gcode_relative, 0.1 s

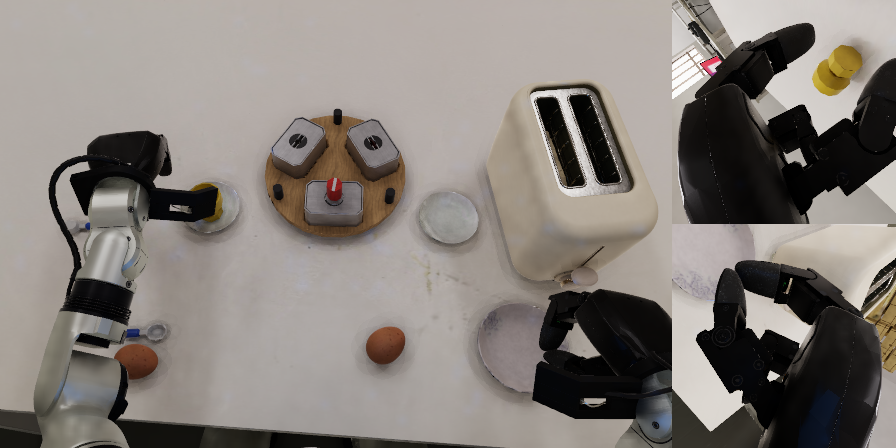R 195 -235 113, -4 26 -97, 99 16 0, 0, tips 7 84 125, 6 90 122, -40 44 61. L 402 257 58, 9 1 -100, -100 -2 -9, 51, tips -5 -55 133, -6 -114 135, -41 -42 56. Camera 50 -8 677, 45 3 -89, 6 -100 0

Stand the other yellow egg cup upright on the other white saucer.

T2 G91 G1 X0.8 Y3.5 Z-1.4 A3.4 B0.4 C-2.1 S50.4
